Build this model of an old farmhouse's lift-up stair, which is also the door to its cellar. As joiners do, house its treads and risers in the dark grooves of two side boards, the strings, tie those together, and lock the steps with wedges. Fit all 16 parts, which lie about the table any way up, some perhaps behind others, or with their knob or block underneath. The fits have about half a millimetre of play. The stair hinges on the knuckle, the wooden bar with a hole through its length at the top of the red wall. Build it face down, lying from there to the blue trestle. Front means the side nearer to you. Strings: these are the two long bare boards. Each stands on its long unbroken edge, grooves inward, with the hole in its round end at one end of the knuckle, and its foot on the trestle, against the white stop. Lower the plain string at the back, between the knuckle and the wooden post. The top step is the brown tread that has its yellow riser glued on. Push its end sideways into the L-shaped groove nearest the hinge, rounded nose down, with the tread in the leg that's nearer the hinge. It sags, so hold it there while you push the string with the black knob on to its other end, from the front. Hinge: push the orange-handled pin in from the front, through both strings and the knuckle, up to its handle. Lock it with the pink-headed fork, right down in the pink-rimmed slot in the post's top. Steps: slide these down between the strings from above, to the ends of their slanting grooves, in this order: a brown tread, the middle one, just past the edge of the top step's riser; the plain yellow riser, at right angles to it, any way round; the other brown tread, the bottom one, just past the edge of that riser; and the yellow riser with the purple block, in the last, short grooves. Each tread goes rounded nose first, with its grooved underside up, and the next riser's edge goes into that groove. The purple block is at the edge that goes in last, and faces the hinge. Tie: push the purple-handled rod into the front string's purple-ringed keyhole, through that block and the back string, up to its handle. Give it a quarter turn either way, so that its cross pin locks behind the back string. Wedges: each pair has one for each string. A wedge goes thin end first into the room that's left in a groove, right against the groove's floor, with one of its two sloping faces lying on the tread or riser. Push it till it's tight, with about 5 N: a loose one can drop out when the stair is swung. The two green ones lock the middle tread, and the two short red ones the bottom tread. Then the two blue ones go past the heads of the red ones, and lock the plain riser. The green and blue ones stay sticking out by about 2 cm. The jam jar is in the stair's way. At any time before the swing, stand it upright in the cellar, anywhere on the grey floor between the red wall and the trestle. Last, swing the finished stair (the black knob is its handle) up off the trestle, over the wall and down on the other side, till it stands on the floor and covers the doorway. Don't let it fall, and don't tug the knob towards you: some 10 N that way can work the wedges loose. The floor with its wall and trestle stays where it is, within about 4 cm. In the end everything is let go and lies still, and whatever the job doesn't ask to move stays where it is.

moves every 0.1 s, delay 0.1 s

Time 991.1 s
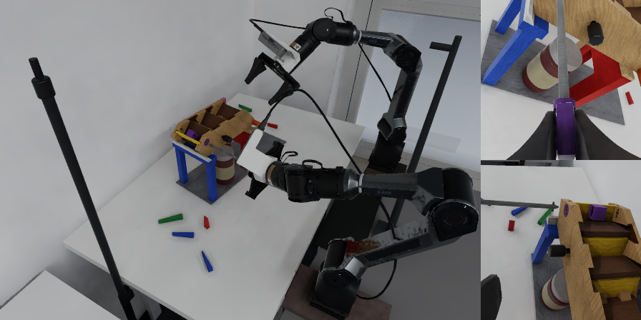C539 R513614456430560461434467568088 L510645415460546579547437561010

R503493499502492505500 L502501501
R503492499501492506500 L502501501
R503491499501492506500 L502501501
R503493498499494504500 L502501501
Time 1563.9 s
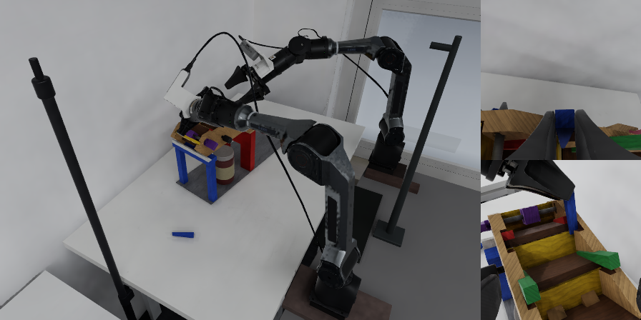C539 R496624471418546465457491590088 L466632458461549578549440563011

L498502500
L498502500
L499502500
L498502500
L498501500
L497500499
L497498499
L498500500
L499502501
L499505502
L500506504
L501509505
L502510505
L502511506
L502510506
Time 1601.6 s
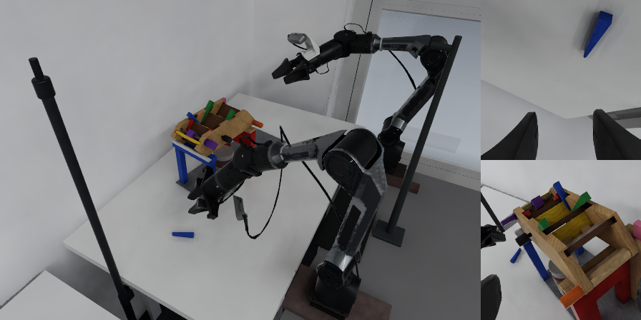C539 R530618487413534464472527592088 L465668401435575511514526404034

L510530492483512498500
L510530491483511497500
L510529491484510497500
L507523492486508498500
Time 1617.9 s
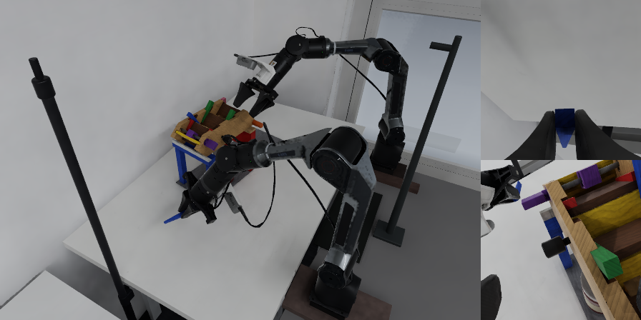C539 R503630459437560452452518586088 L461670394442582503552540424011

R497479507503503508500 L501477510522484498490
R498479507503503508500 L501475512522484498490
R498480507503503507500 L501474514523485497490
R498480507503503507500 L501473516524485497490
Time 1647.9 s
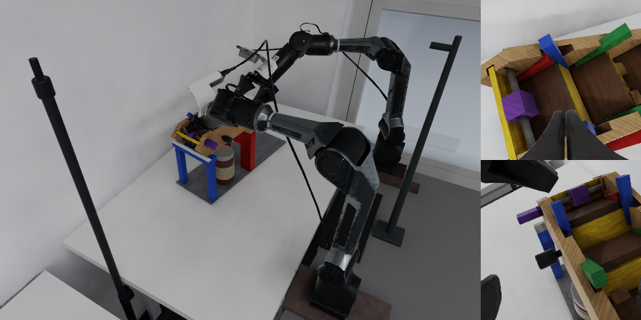C539 R503625461432557455453512587088 L479632442471561574582475552000

L501499500501500499500
L502498502503499498500
L502498502502499498500
L502499502
hold
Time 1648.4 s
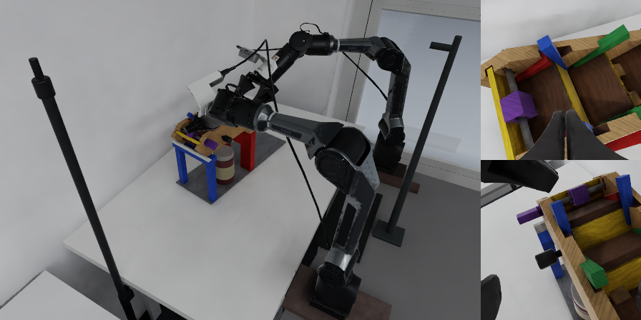C539 R503625461432557455453512587088 L479632442472561574582475552000

hold
L502501501
L503503503
L504505504
L505506505
L505506504
L506505503
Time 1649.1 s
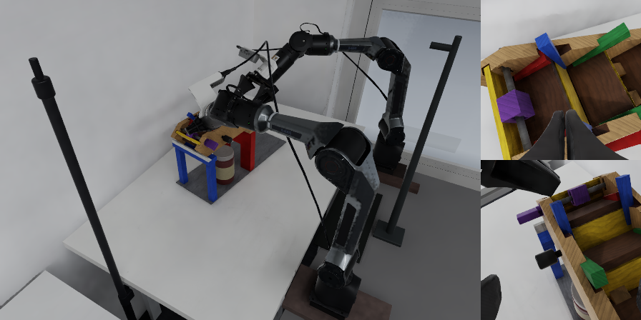C539 R503625461432557455453512587088 L480633443471561574581474552000

L506505503
L507504503
L506502502
L507501502
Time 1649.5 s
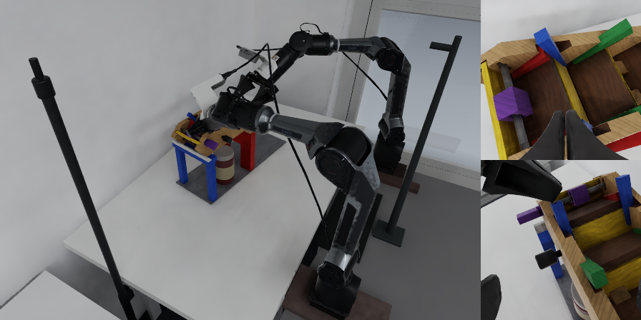C539 R503625461432557455453512587088 L480634444471561574581474553000

L507501502
L506502502
L506501502
L506501502
L507501502
L507501502
L506501502
L506501502
L506502502
L507501502
L507501502
L506500502
L506498502
L505497501
L505495501
L506496502
L506498502
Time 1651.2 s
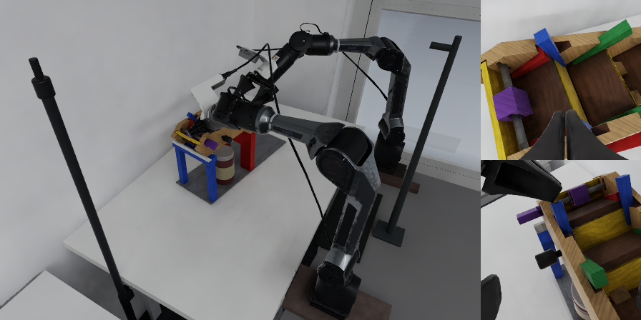C539 R503625461432557455453512587088 L481634444471561574580474553000

L506500503
L507501503
L507501503
L506501503
L506501502
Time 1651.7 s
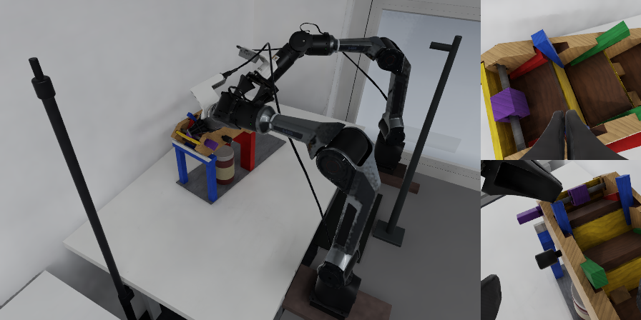C539 R503625461432557455453512587088 L481634444471560574581474553000

L506501502
L506501502
L506501502
L506501502
L506502501
L504503501
L503503500
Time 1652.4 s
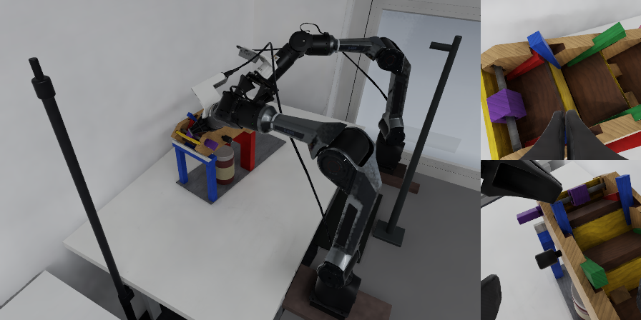C539 R503625461432557455453512587088 L481633444470560575581474553000

L503503500
L503503501
L502503501
L502503501
L503503501
L503503501
L502503501
L502503501
L502503501
L504506501500501498500
L505508502499502497500
L506509502498502497500
L507512503498503496500
L508514503497503496500
L509515504496503496500
L509515504497503496500
L509515504497503496500
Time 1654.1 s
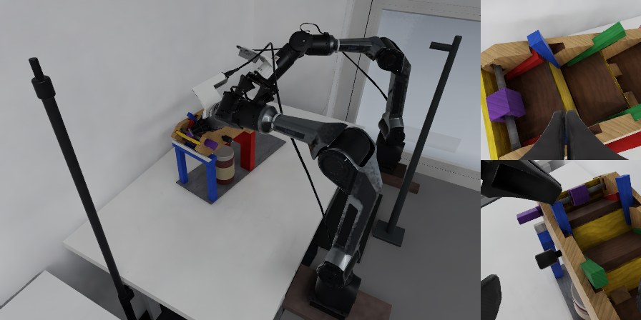C539 R503625461432557455453512587088 L482633444470560574580474553000

L509515503497504496500
L509515503497504496500
L509515503497503496500
L509515503497503495500
L509515504497503495500
L509515504497504496500
L509515503497504496500
L509515503497503496500
L509515503497503495500
L509515503497503495500
L509515504497504496500
L509516504497503495500
L510517504497503495500
L510517504497503495500
L510517504497503495500
L510516504497503495500
L510517504497503495500
L510517504497503495500
L510516504497504495500
L510516504497504495500
L510517504496504495500
L510517504497503495500
L510516504497503495500
L510516504497504495500
L510516504497504495500
L510516504497504495500
L507512503497503496500
L505508502498502497500
L502504501499501499500
L500500500500500500500
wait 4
L498496497
L496491494
L494487491
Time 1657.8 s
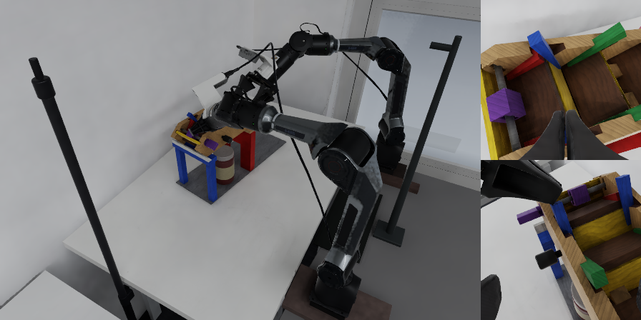C539 R503625461432557455453512587088 L482633444470560574581474553000

L491483489
L487484490
L486486492501497503500
L488490494501497503500
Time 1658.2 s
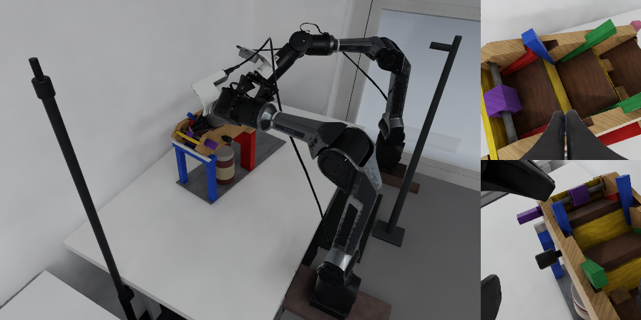C539 R503625461432557455453512587088 L483631443474561575581473551000

L489491495501497503500
L489491495502497503500
L489491495502497503500
L489491495502497503500
L489491495502497502500
L489491495502497502500
L489491495502497502500
L489490495502497503500
L489490496502497503500
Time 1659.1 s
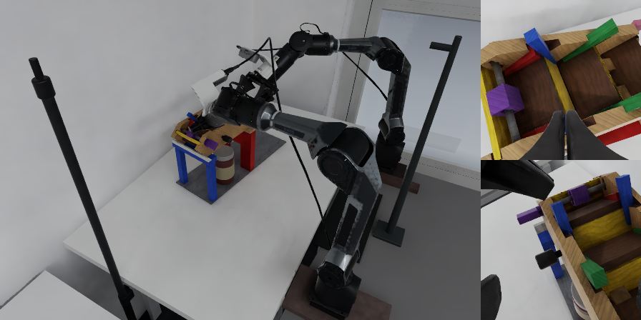C539 R503625461432557455453512587088 L482631442473562574581473552000

L491491497502497502500
L492492498502498502500
L492492497502498502500
L492493497502498502500
L493493498502498502500
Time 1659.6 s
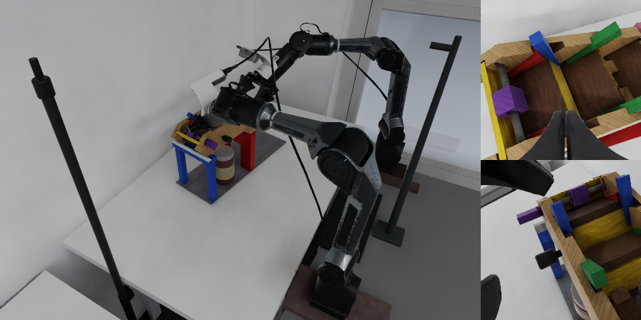C539 R503625461432557455453512587088 L482631442473561574581473552000

L493493498501498502500
L493493498501498502500
L493493498501498502500
L493493497501498502500
L493494497501498502500
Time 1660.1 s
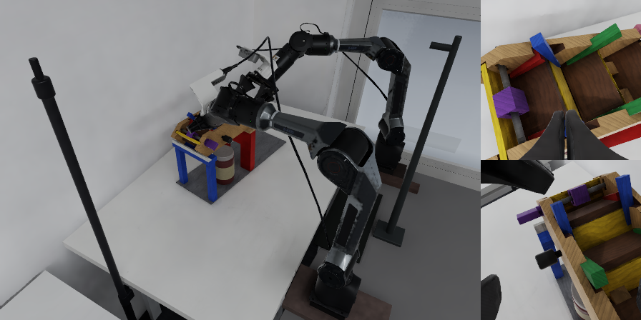C539 R503625461432557455453512587088 L481630442473561574581473552000

L493494497501498502500
L493494498501498502500
L493494498501498502500
L493494497501498502500
L493494497501498502500
L493494497501498502500
L493494497501498502500
L493494497501498502500
L494494498
L496495499
L497497499
L498498499
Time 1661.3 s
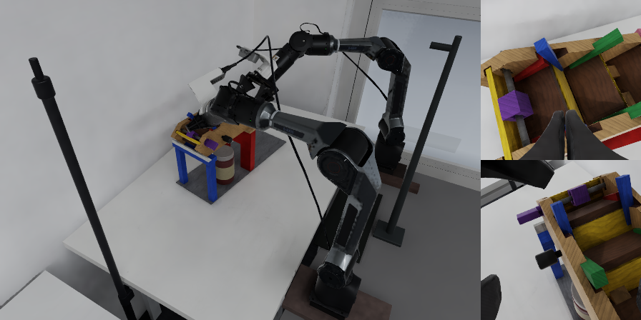C539 R503625461432557455453512587088 L481629442472561574581473552000

L498498499
L498498500
L498498499
L498498499
L498498500
L498498500
L498498499
L498498499
L498498500
R506495510501503500500 L492495497502495503540
R513490519502506499500 L487491494502491506540
R521486529502510499500 L482486490504487508531
R525486535503512499500 L481482487505485510511
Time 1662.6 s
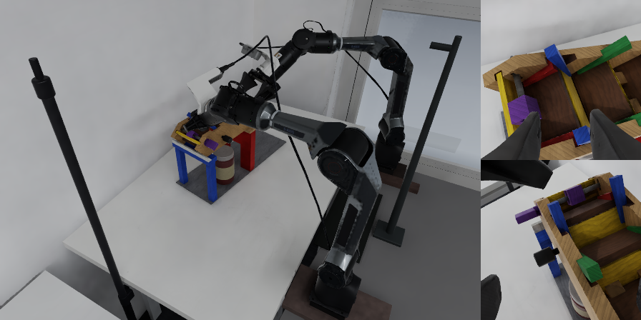C539 R506622465429557459457511590088 L477628441464558573578476558040

R522491529502510499500 L486483490505488509500
R523494529502510498500 L487481490505488509500
R525496531503511498500 L488479490506489510500
R526496533503512498500 L488477489506488511500
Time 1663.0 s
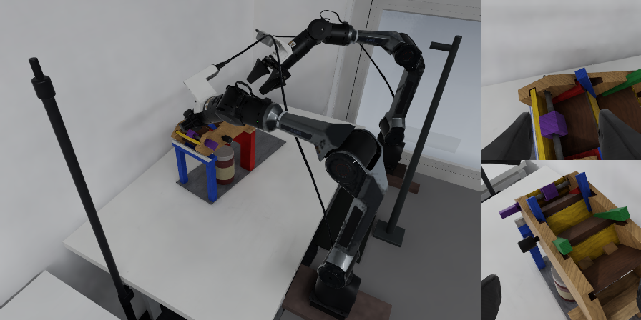C539 R513617472425557467466510594088 L473624438452552570572478566041

R528496534503513498500 L488474488507488513500
R529497534503513498500 L489473488508488513500
R528499533503513498500 L489472487508489513500
R529500533503514498500 L491473487509489514500
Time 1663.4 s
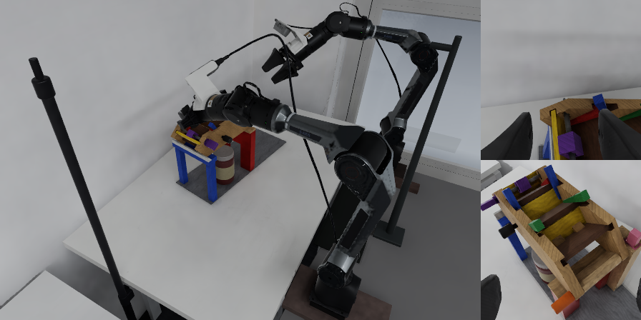C539 R523613482421557478478508597088 L469619436439543567566480572041

R530502532503515498500 L493475487510489514500
R528503531502514498500 L495477489509490514500
R517506524502510498500 L496481492507493512500
R513508522502509498500 L500487495505495511500
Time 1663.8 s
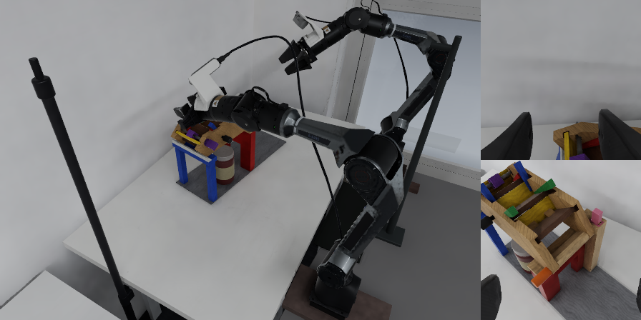C539 R535609490418556491493506600088 L466614433428530563559478578041

R511509520502509497500 L502492497505497510500
R510509520502509497500 L503494499504498509500
R508509519502508497500 L503494499504498509500
R505510517502507497500 L503492499503499509500
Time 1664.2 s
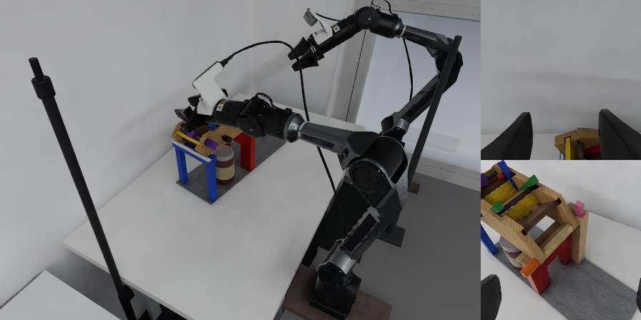C539 R541608493417556497500505600088 L467615432426525562557476578041

R503511516502506497500 L502492499503499509500
R501511515502505497500 L502492499502499508500
R501510515502505497500 L501492499502499508500
R500510515502505497500 L502492499502499508500
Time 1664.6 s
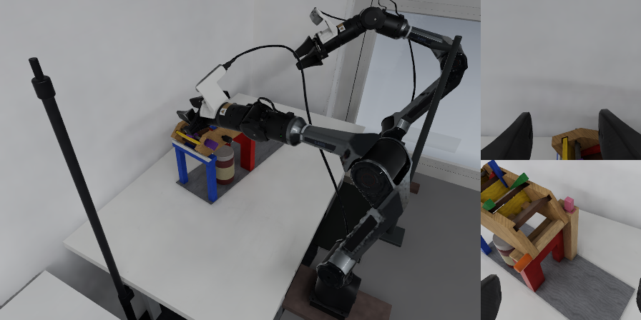C539 R543608495417555500503505600088 L468616433425522562557475578041

R499510515502505497500 L502492499502499508500
R497511514502504497500 L501491499501500508500
R494511512502503496500 L500490499500500508500
R493511511502503496500 L500490499500500508500
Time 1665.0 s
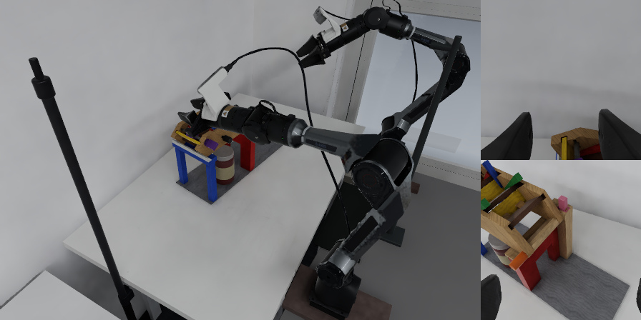C539 R546608496416555502506504600088 L469616433424521562557474578041

R492511511501503496500 L500490499500500508500
R492511510501502497500 L500489499500500507500
R491510509502502497500 L500489500500501507500
R491510510502502497500 L500489500500501507500
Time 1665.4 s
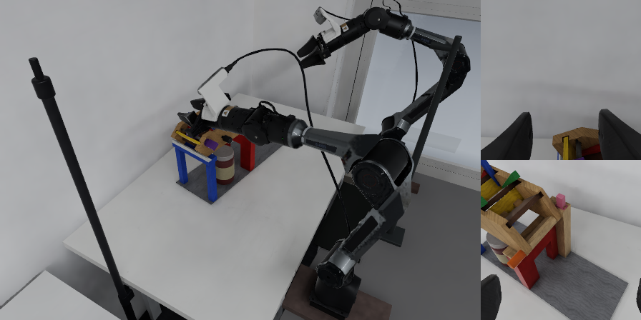C539 R546608496417555503507504600088 L468616432424521561556474578041

R491510509501502497500 L500489500500501507500
R491510509502502497500 L500489500500501507500
R491510509502502497500 L500489500500501507500
R491510509501502497500 L500489500500501507500
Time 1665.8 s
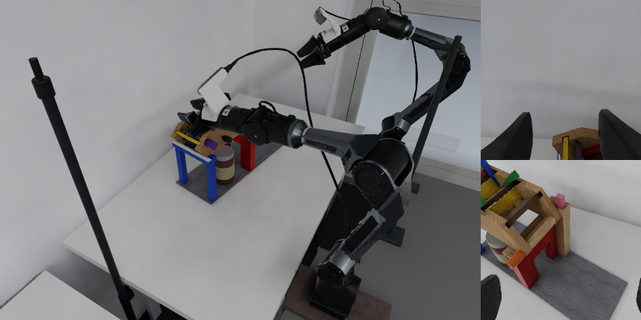C539 R546608496417555503507504600088 L468616432424521561556474578041

R491510509502502497500 L500489500500501507500
R491510509502501497500 L500489500500501507500
R491509509502501497500 L500489500500501507500
R491510509502501497500 L500489500500501507500
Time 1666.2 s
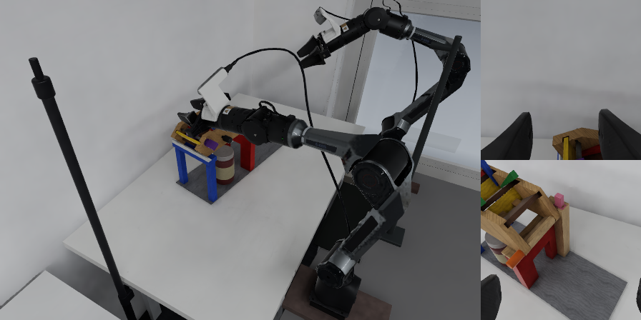C539 R546608497417556504507504600088 L468616432424521561556474579041

R491510508501501497500 L500489500500501507500
R491509508501502497500 L500489500500501507500
R491509508501502497500 L500489500500501507500
R491509508501502497500 L500489500500501507500
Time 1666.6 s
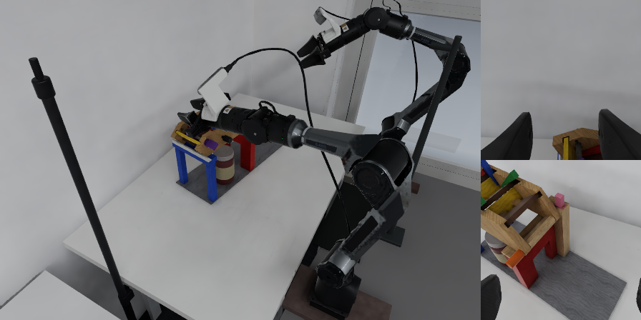C539 R546608497417556504507504600088 L468616432424521561556474579041

R491510509502501497500 L501489500500501507500
R491510509502501497500 L501489500500501507500
R491509509502501497500 L500489500499501507500
R491509509502501497500 L500490500499501507500
